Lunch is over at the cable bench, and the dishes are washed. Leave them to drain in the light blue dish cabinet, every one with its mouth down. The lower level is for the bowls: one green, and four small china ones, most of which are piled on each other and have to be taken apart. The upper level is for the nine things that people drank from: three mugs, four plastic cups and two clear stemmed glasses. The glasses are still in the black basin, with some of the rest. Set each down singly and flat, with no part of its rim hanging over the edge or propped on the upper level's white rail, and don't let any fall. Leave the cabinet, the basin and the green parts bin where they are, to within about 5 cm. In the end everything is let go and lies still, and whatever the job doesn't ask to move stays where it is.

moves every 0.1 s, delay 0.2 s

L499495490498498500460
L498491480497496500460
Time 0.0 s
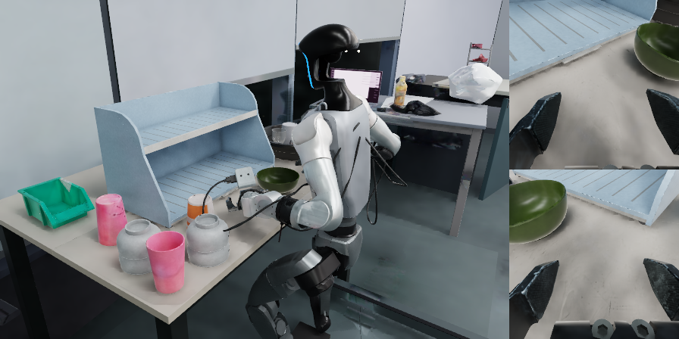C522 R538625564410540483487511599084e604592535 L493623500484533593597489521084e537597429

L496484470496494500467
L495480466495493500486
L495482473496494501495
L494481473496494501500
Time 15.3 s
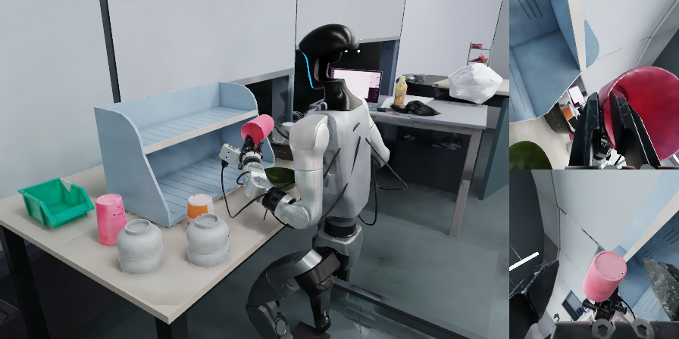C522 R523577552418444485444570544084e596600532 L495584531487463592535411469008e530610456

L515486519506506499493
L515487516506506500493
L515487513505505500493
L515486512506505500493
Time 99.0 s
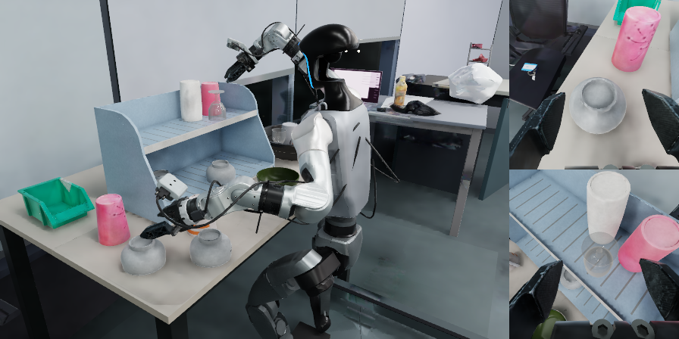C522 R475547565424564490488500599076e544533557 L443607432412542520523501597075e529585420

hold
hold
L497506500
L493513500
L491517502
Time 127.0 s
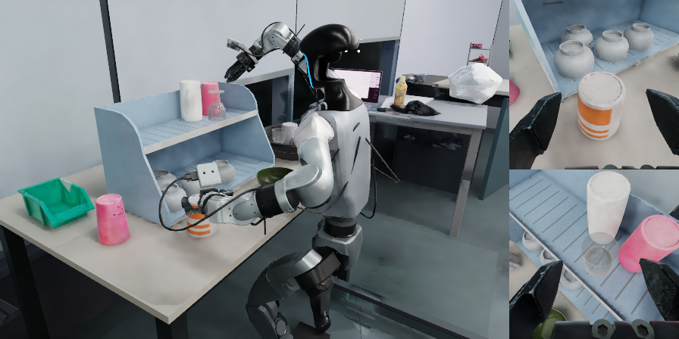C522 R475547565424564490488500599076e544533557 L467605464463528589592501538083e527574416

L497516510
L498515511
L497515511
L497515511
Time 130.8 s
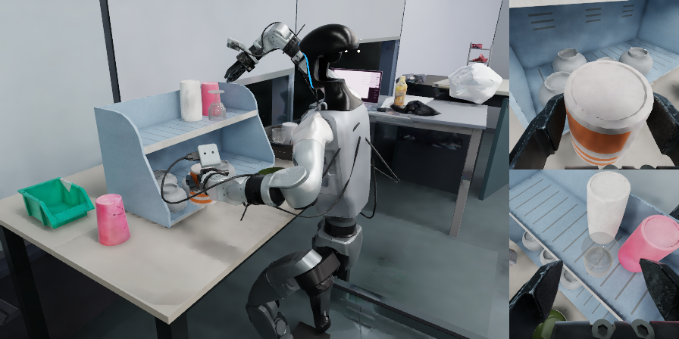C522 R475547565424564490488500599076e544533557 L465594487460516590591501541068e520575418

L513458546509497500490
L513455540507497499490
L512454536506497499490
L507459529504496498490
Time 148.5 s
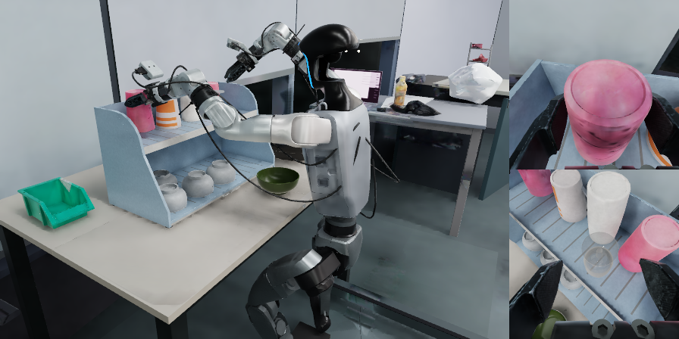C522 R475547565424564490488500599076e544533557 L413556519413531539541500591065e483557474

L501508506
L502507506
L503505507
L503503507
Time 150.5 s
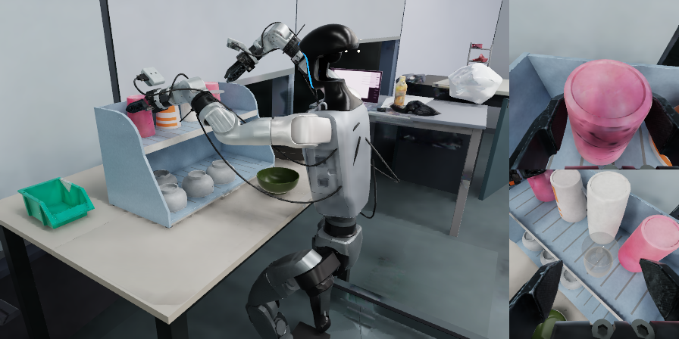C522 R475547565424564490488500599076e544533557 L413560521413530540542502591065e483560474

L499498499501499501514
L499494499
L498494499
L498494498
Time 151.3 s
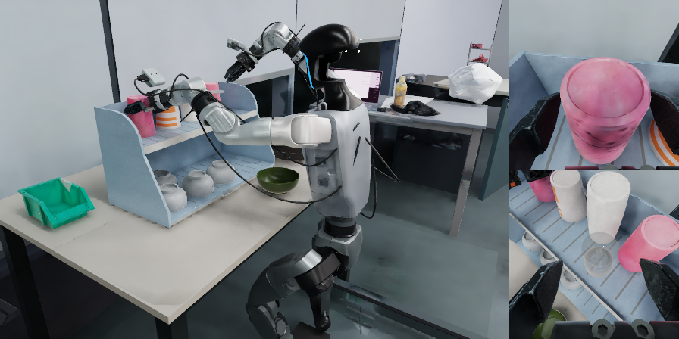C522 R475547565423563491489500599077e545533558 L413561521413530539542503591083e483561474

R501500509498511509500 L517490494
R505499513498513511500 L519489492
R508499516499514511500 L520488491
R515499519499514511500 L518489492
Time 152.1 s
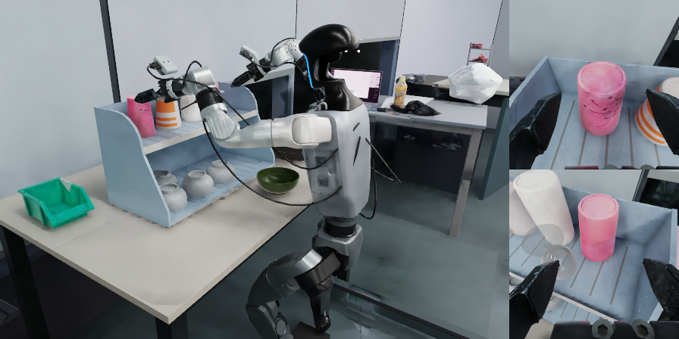C522 R483554583416549522526503596083e557547569 L424551516413529539542503591083e482562470

R526503523501508504500 L501503499
R517500513501505504500 L500503499
R518502511501504504500 L500503499
R522506513500505504500e522511500 L500504500
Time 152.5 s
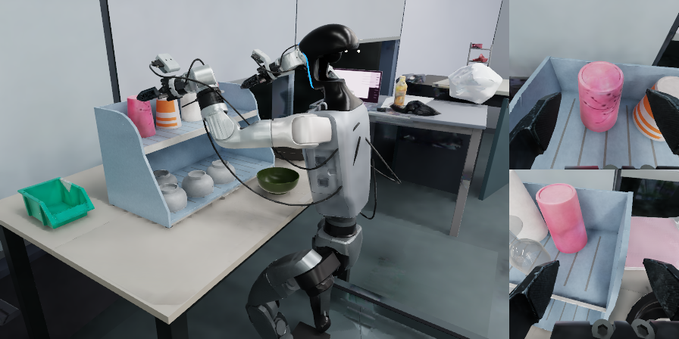C522 R491557591418547531537503593083e565550570 L425551515413529539542502591083e482562470

R526509517500506503500e525512499 L500503500
R526505513501506505500 L500502500
R529502514503507505500
R518497507503504505500
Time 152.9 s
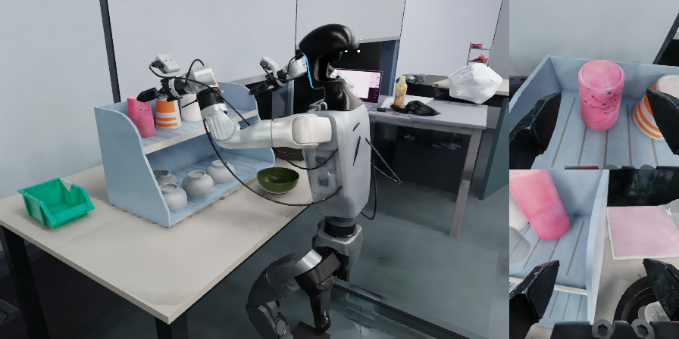C522 R501564597421548538545504589083e575554570 L425551515413530539542503591083e482562470

R514495502503501506500e520504494
R521502505502503506500e521514494
R518499505503503505500
R516487505506503507500
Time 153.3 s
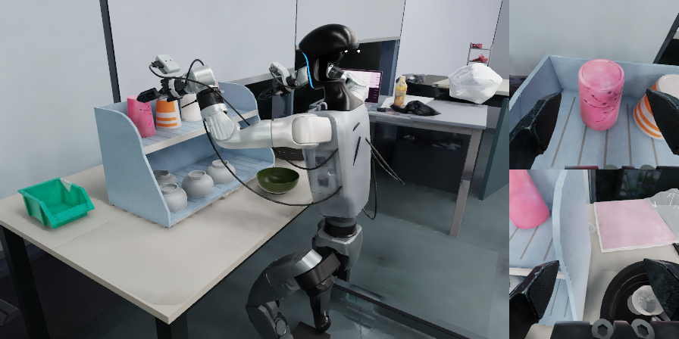C522 R509571600423549541550505587083e583555568 L425552515413530539542503591083e482562470

R521495507506504506500
R531511509504506502500
R533508510506506501500
R533508509506505501500
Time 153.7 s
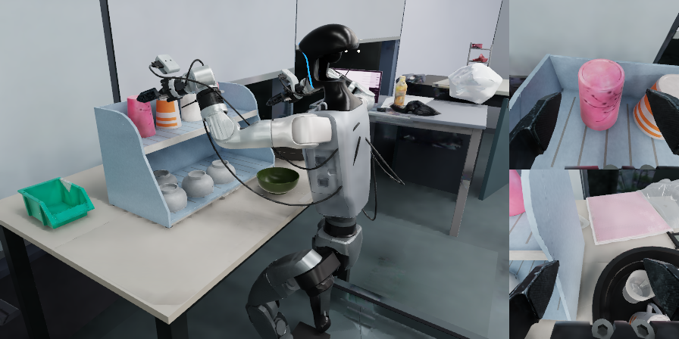C522 R518576603424546546555508583083e590564565 L425552515413530539542503591083e482562470

R535512508506506500500
R525506506505504500500
R525507505505504499500
R529511505504504499500 Le500498495
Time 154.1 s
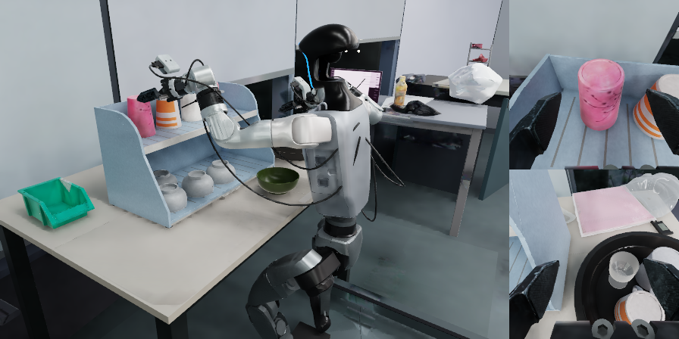C522 R529582605426543552560506580083e597573559 L425552515413530539542502591083e482562470

R536517505504506499500 Le500498495
R525507504505504499500
R523506504505503499500
R523507503504503499500
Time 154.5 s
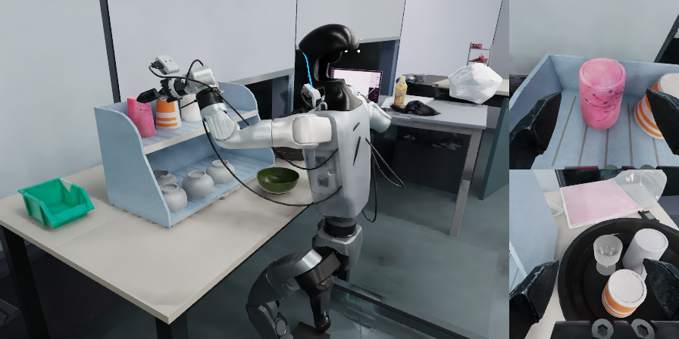C522 R538588606429543556564506577083e601577554 L425552515413530539542503591083e482561469

R525510503503503499500 L499498499
R519506503503502498500
R516505503503502498500
R512502502502502498500
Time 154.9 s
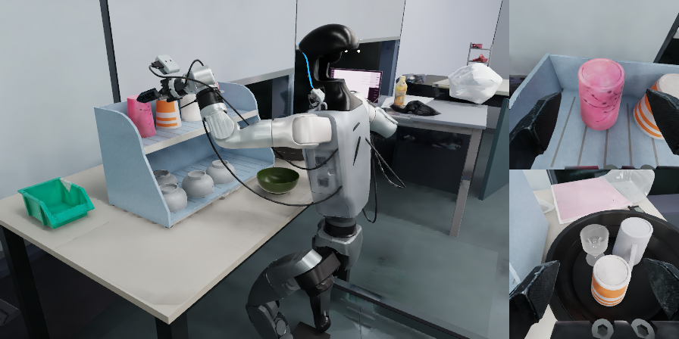C522 R545592607431542559567505574083e605580549 L425552515413530539542503591083e482561469

R510504502502502498500
R508504503
R508506503
R508509503
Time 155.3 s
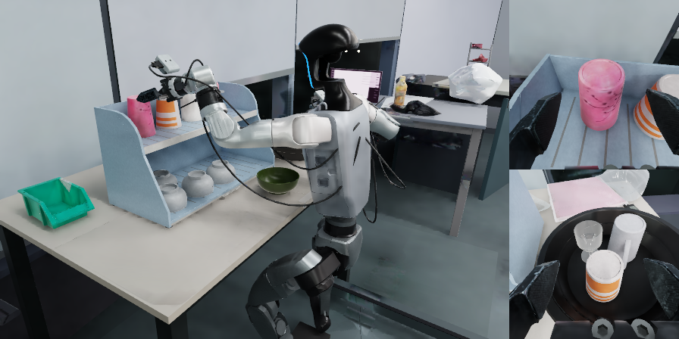C522 R548593608432541561568504573083e606581547 L425552515413530539542503591083e482561469

R508509503501501498500
R508508502
R507506501
R505503501
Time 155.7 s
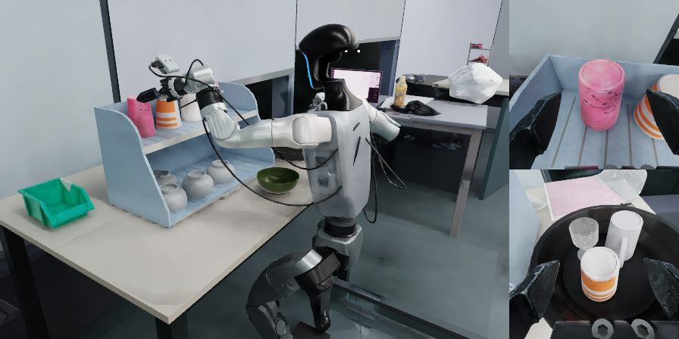C522 R549595609432540562569504573083e606582546 L424552515413530539542503591083e482561469

R505502500
R504501500
R504500499
R504501499
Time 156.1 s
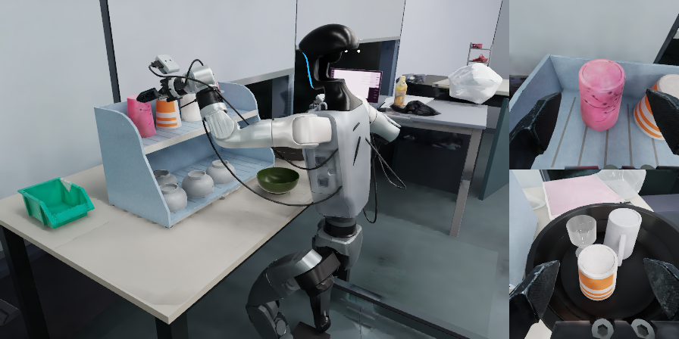C522 R549596610432540562569504573083e606582545 L424552515413530539542503591083e482561469

R502499500
R500498500
R500498500
hold
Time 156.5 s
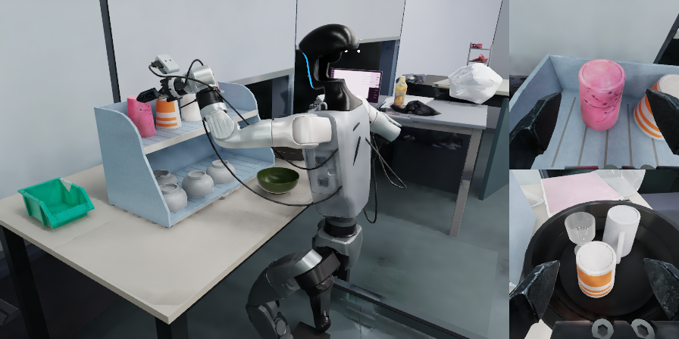C522 R550597609433541562569503572083e606582545 L424552515413530539542503591083e482561469

hold
hold
R496504503
R492510506
R489516508
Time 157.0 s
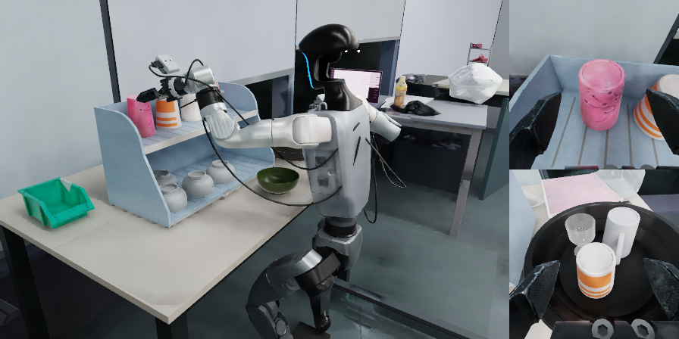C522 R550597609433541562569502573083e606582545 L424552515413530539542503591083e482561469

R490519508499502499500
R490519508
R490520508
R491522509
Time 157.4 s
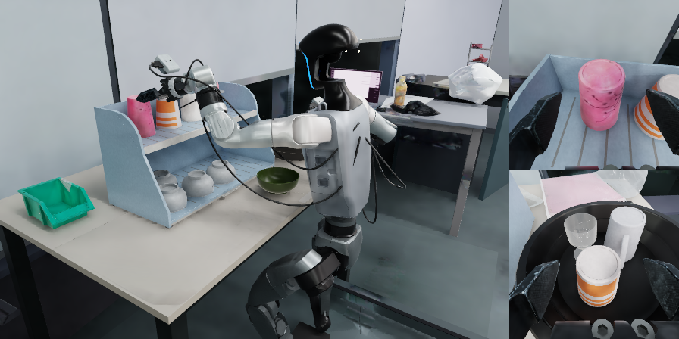C522 R546600612433540563569502573083e603584548 L424552515413530539542503591083e482561469

R491522509
R492520508
R493519506
R494515504
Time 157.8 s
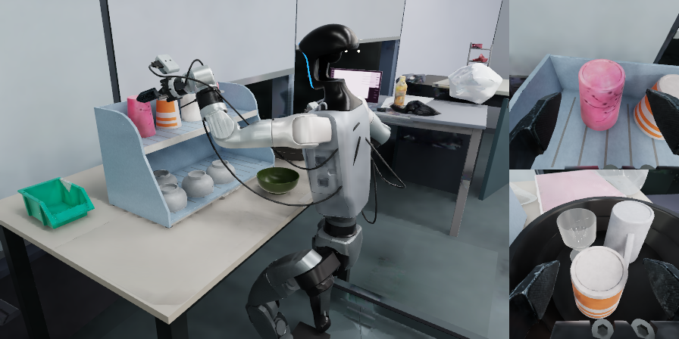C522 R543606615434540564570501572083e600586550 L424552515413530539542503591083e482561469

R495512503
R496508501498499500462
R498505500499499500462
R498503499499500500476
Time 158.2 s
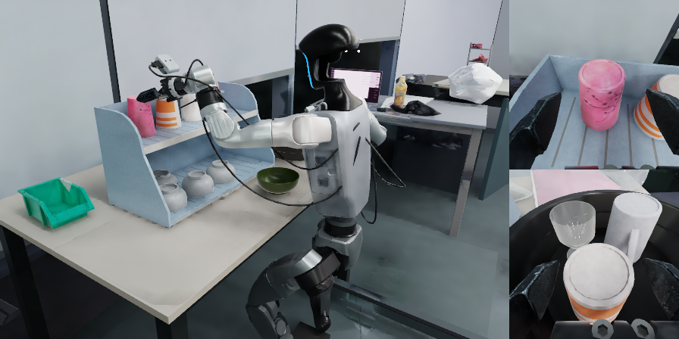C522 R541610617434541564570501571076e597588551 L424552515413530539542503591083e482561469

R499503499499500500483
R499503499499500500483
R499503499499500500483
R499498499
R499494499
R499486499
R500479500
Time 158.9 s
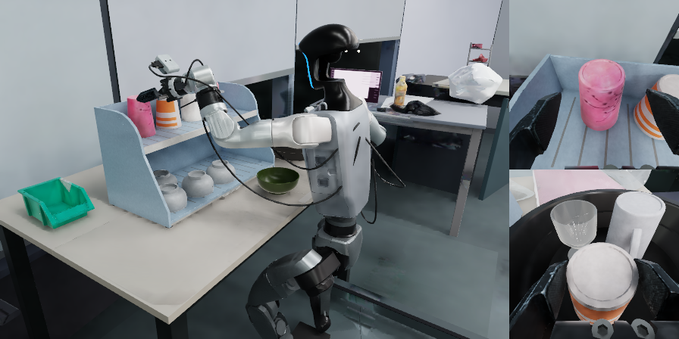C522 R541610617434541563569501572063e597587551 L424552515413530539542503591083e482561469

R498470500
R496462501503499503490
R496471501502499503490
R497483501
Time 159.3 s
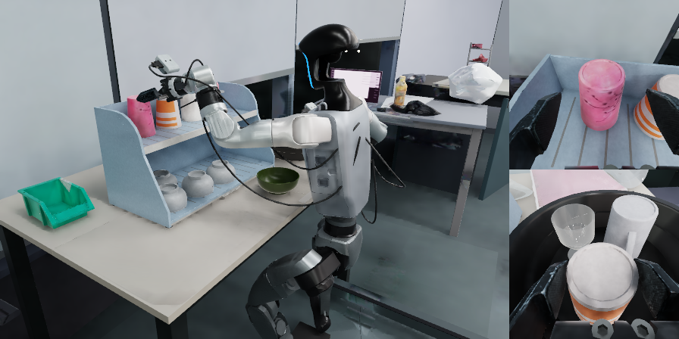C522 R542606617435544562570501571063e598585552 L424552515413530539542503591083e482561469

R497490501
R497490501502500502490
R497490501503499502490
R496489501503499502490
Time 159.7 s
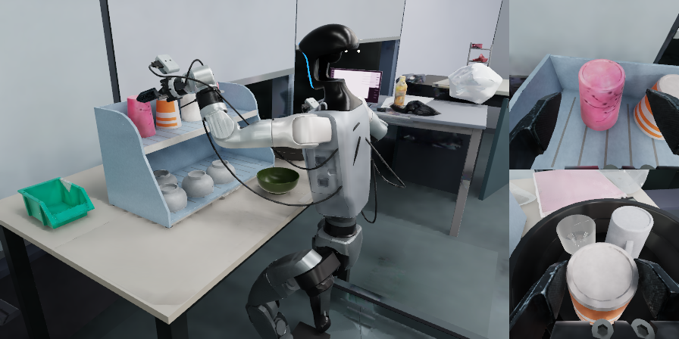C522 R542602617435544562570502571063e598583553 L424552515413530539542503591083e482561469

R497491501502499502490
R498494501
R498497500
R499498500
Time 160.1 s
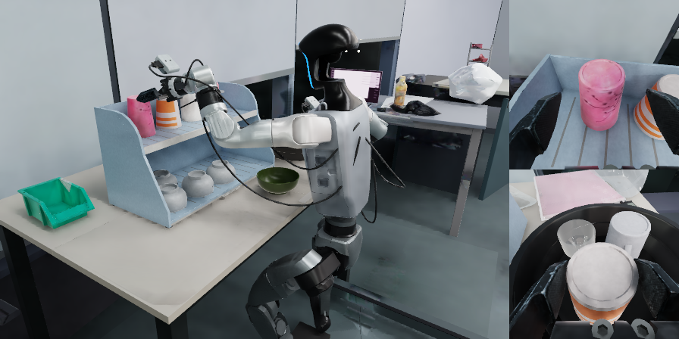C522 R541600617435542563570501572063e598583554 L424552515413530539542503591083e482561469

hold
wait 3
R499491492501497502490 L506504491500503501500
R498481485502494504490 L511508483501506501500
R498472477502491505490 L518510478501510501500
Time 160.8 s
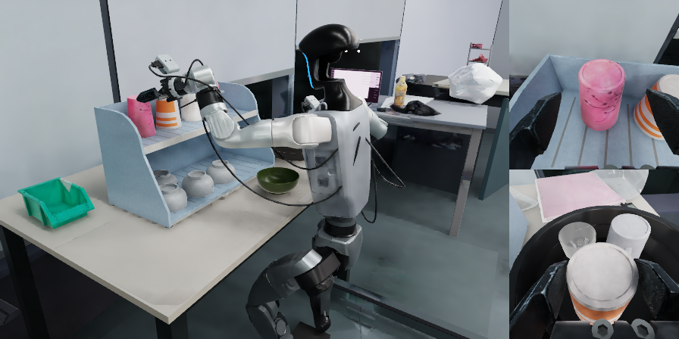C522 R541599617434541562569502572063e599582553 L425552514413530539542503591083e482563466

R498469474501490506490 L521508478502511501500
R498473477500491506490 L519506482502510502500
R496473477501491506490 L521505482502510502500
R496473475501490506490 L522506479502510501500
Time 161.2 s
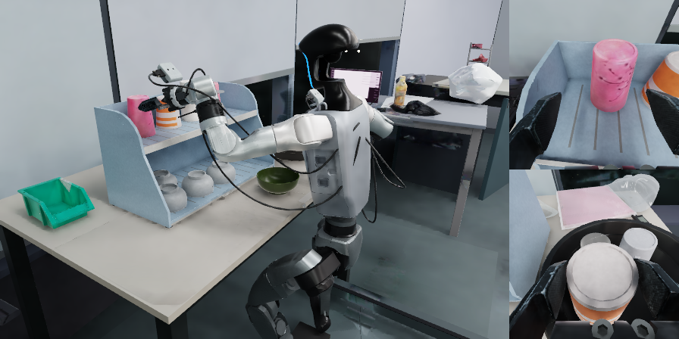C522 R540589609424535555560504580063e603580551 L430557505417529548550503586083e484568456

R495471472501489506490 L524507476502510501500e515509460
R497481481500493505490 L517503485502508501500e512504471
R493484481500493505490 L516499489503507501500
R489484477500492505490 L517501488503507500500
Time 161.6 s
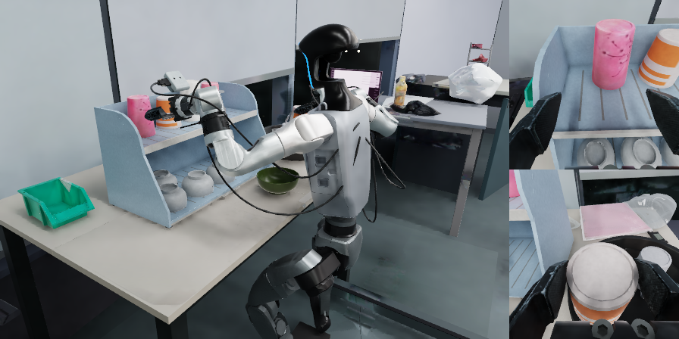C522 R538580601416528547550506586063e605579549 L436560498421528555558503581083e487572447

R486481471500490506490 L519505480501506500500
R491488480499493504490 L513502486501505501500
R489490481499494504490 L506498492
R484490479499493505490 L501498496e504498493
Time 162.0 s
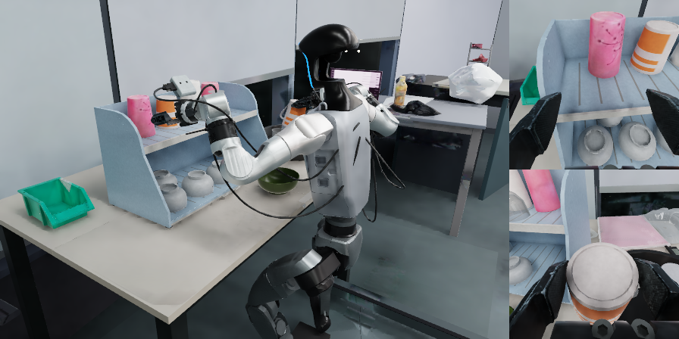C522 R534572592410522537540507592063e605579549 L442561494426527562564502576083e491574439

R478487472500490506490 L498503495e504497493
R485493481499493504490 L498503497
R483496482498494504490 L499503499
R479496480498493504490 L499502498
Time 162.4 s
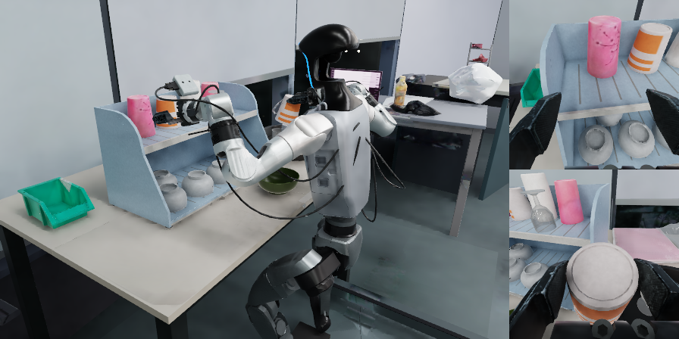C522 R527566583405514527528507596063e603579551 L443560493427525563566502575083e493574437

R473493474499491506490 L499502498
R482498483498494503490 L499502498
R482499483498495503490
R478498481498494503490
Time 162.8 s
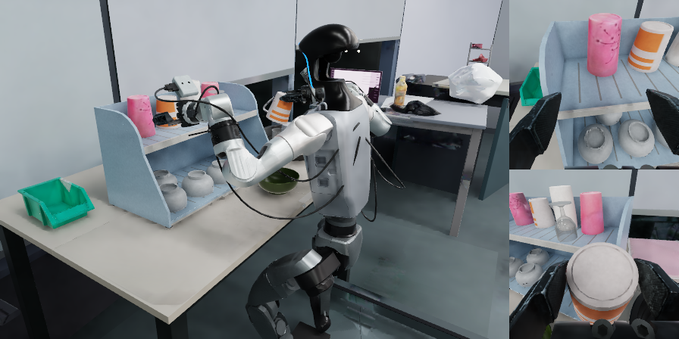C522 R519563574402508518518506598063e600580554 L443561492427526563565502576083e493574437

R472495474499492504490
R481499484498495502490
R481501484497496501490
R477499482497496501490
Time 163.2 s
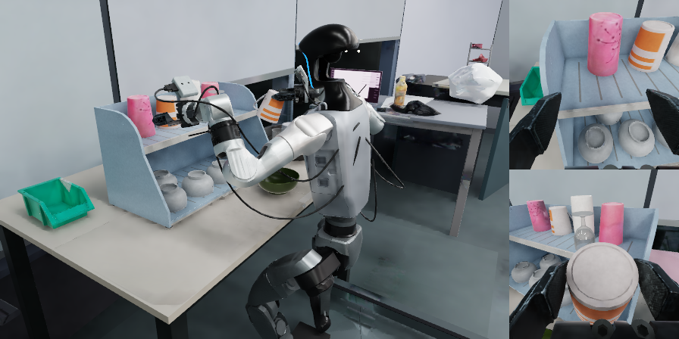C522 R512560567401503510510505599063e596579558 L443561492427526563565502576083e493574437

R472496475498493502490
R471499475497494501490
R471500476497495500490
R477503483497497499490
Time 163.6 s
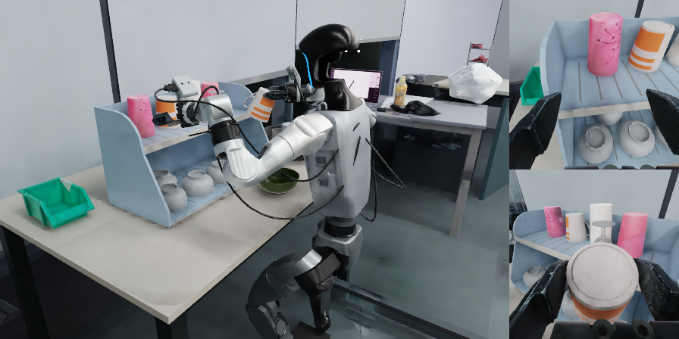C522 R504557558400500502502503600063e590576563 L443561492427526563565502576083e493574437

R478504484497497498490
R475503483497498498490
R471500478497497498490
R469504478497497496490
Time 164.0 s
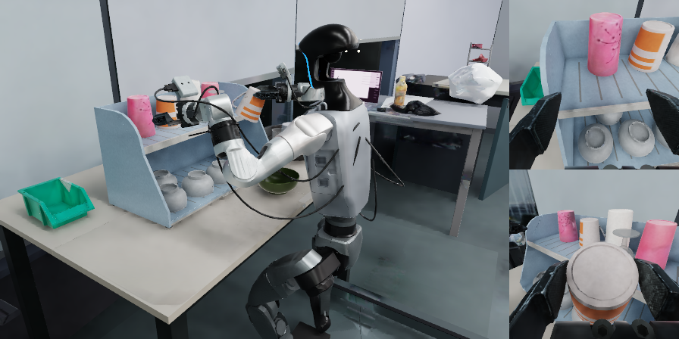C522 R496554549400498496496502600063e580573568 L443561492427526563565502576083e493574437

R468507479497498494490
R467507478498499493490
R471508482499500493490
R469507483500500493490
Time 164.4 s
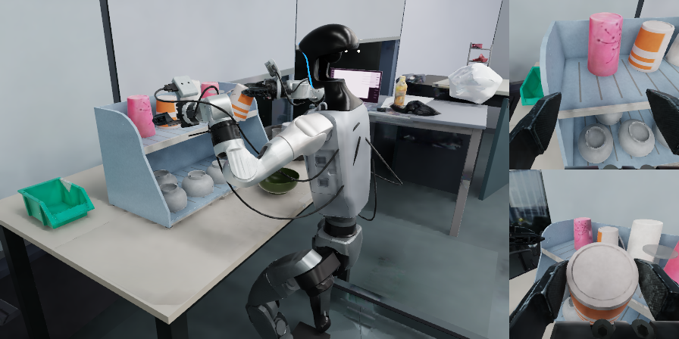C522 R487551538401497489489502599063e565570570 L443561492427526563565502576083e493574437

R466506483501500493490
R463503480501499494490
R474504490501501495490
R472504493502503495490
